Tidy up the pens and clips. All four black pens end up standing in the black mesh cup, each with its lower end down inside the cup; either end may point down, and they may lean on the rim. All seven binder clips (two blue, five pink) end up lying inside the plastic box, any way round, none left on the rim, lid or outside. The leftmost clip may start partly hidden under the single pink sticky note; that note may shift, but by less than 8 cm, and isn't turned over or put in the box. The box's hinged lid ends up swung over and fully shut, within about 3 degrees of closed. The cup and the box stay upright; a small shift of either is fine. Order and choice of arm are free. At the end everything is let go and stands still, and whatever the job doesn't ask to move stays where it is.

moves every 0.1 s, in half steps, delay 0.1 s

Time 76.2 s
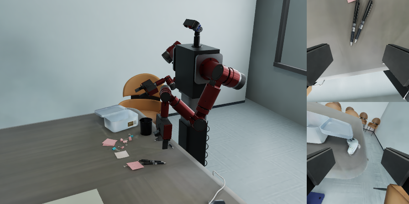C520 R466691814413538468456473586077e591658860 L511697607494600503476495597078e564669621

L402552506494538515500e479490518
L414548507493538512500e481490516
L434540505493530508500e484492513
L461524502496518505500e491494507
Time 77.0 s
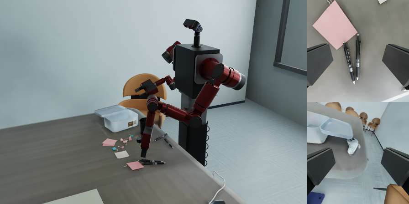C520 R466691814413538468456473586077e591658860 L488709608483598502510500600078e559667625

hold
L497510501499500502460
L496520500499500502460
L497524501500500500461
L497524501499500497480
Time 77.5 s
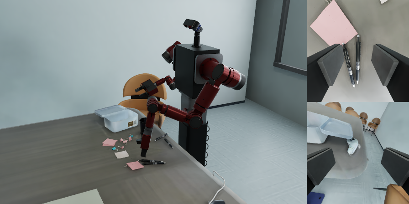C520 R466691814413538468456473586077e591658860 L487712608482598502509500600032e559667625

L497524501499500497492
L496524500
L497524501
L497524501
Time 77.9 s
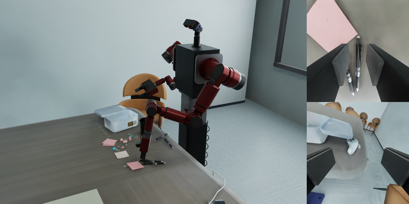C520 R466691814413538468456473586077e591658860 L486717608483598501509500600025e560668625

L497524501
L497524501
L497518501
L500514500
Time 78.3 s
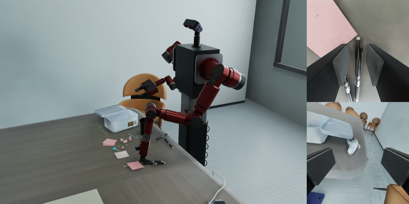C520 R466691814413538468456473586077e591658860 L485722608483598501509500600025e560668625

L500508500500500500475
L500502500500500500475
L500500500500500500491
L500500500500500500492
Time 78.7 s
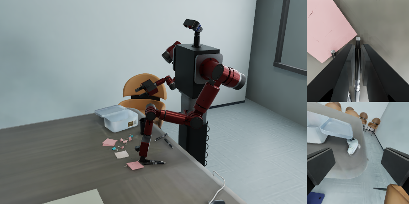C520 R466691814413538468456473586077e591658860 L485723609483598501509500600009e560668625

L500500500500500500492
L500500500500500500492
L500490500
L500480500
L498476499
L500476500
L500476500
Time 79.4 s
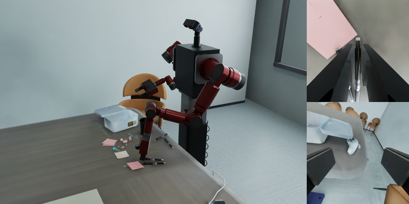C520 R466691814413538468456473586077e591658860 L485719608483599501509500600009e560668625

L497476501
L497474501
L498474499
L498486499
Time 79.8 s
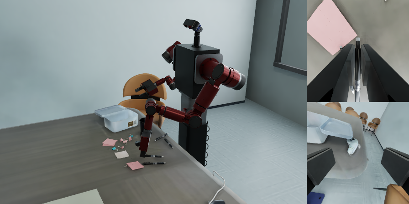C520 R466691814413538468456473586077e591658860 L485714609483599501509500600009e559667625

L498496499
hold
hold
L499500508502504501492e501502503
L493502531508512501492e498500506
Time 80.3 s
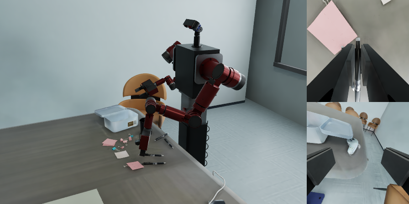C520 R466691814413538468456473586077e591658860 L485713609483598502510500600009e558666625

L488504562518524504492e493498512
L484500588526534505492e491498518
L484494613531542507492e488494521
L480482634536550513492e486494527
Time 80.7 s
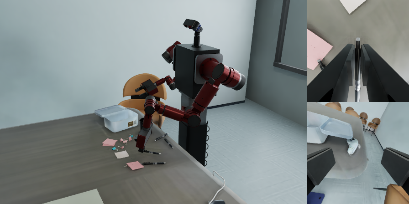C520 R466691814413538468456473586077e591658860 L483713624482596520531486594009e557666628

L481470649540554519492e484494530
L484454658544556525492e484492532
L490438660546556530492e484490532
L495424658550554533492e483488534
